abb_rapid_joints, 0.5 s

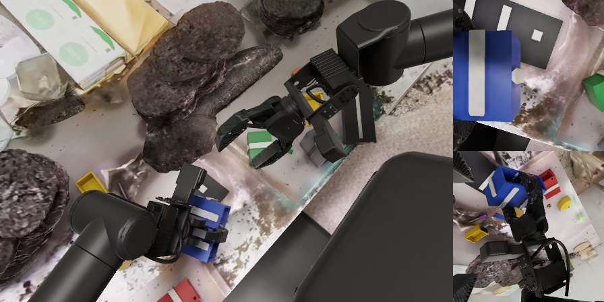R joints -13 -80 41 -131 13 -15 24, 306 -70 312, 20 80 -56, 54 39 75, 108. L joints -68 36 -95 -108 88 66 11, 269 43 120, -15 -28 -95, -89 -37 25, 88. Camera 178 68 946, 22 -23 -95, -72 -69 0
T_ROB_R: MoveAbsJ [-12.8,-80.0,41.2,-131.3,12.6,-15.3,24.0], vmax, fine, tool0;
T_ROB_R: g_MoveTo 108.0;
T_ROB_L: MoveAbsJ [-67.9,36.2,-94.7,-108.3,88.1,65.9,11.1], vmax, fine, tool0;
T_ROB_L: g_MoveTo 88.1;

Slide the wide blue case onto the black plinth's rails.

T_ROB_R: MoveAbsJ [-9.5,-70.3,45.8,-115.3,17.5,-24.5,20.1], vmax, fine, tool0;
T_ROB_R: g_MoveTo 107.8;
T_ROB_L: MoveAbsJ [-66.3,29.6,-100.3,-107.2,80.1,69.5,15.4], vmax, fine, tool0;
T_ROB_L: g_MoveTo 46.8;
